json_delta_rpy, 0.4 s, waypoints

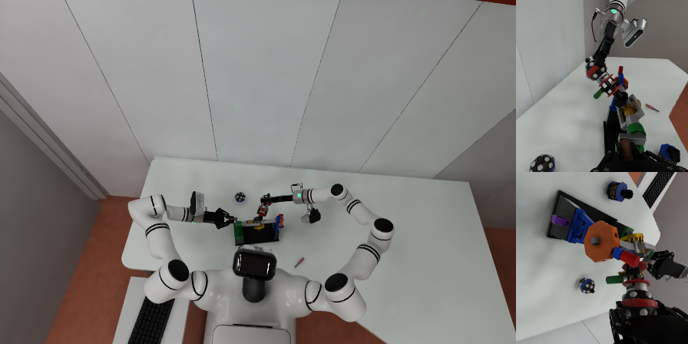R 413 -24 226, 13 80 -58, -50 56 66, 51. L 338 128 153, 16 -86 -49, -98 -19 0, 12. Camera -161 6 1423, 51 2 -86, 8 -100 3

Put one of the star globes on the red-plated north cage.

{"right": {"position": {"x": 0.4, "y": 0.9, "z": 0.5}, "rotation": {"roll": -7.4, "pitch": 2.6, "yaw": -5.6}, "grip": 0.14}, "left": {"rotation": {"roll": 0.0, "pitch": 0.0, "yaw": 0.1}, "grip": 0.00}}
